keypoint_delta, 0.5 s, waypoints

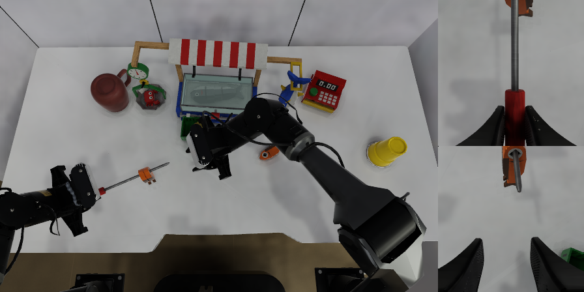R -55 631 174, -65 74 -19, -34 -7 94, 39. L -284 638 93, 23 93 29, 39 18 -90, 16. Camera 757, 0 95 31, 100 0 0

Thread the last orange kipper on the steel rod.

R540494504554538518547535526 L501502497495498513508504484
